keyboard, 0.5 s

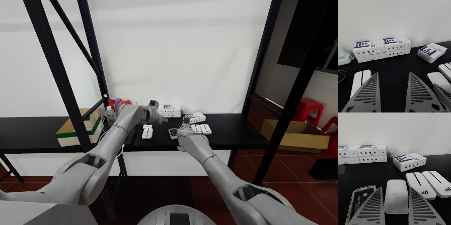R 106 531 757, 11 47 88, 99 0 -13, 66. L -59 472 802, 22 56 80, 96 0 -27, 77. Base. Camera 557, 0 46 89, 100 1 0

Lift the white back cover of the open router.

R> d5 r1 w1 z2
